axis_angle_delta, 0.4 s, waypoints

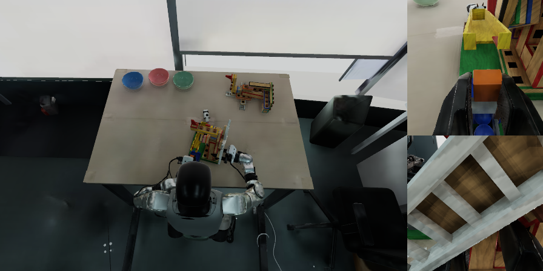R 297 -70 94, 23 97 0, 97 -23 -1, 26. L 273 36 91, 94 -22 -26, -23 -97 0, 20. Camera -180 -18 1139, 48 0 -88, 4 -100 2

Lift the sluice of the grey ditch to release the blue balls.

right position: 0.0 0.1 0.0; rotation: -0.16 0.22 -0.96 0.2; gripper: 0.0
left position: 0.0 0.0 0.5; rotation: -0.41 -0.62 0.67 0.2; gripper: 0.0
